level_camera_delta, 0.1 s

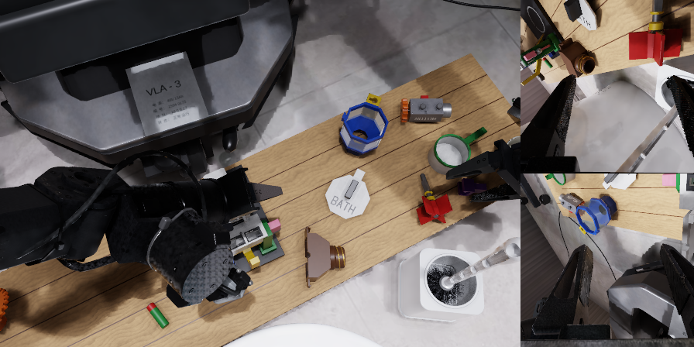R -7 579 180, 62 73 31, -73 67 -11, 50. L 295 668 230, -68 73 -2, 72 66 -22, 70. Camera 912, 0 94 35, 100 0 0

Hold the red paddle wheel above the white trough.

R498502500500500501499 L523530494507494499501
